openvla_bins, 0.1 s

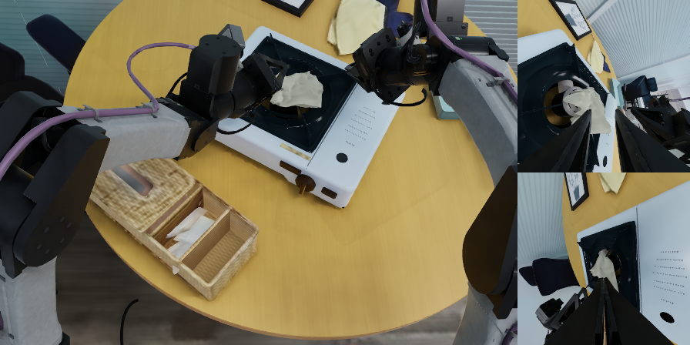R 160 -177 761, -46 -16 87, 50 76 41, 0. L 28 -171 766, 61 -43 67, 58 -33 -74, 30. Camera 749, 6 -49 -87

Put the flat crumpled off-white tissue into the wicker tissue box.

128 128 128 128 128 128 0 130 133 128 124 128 116 85
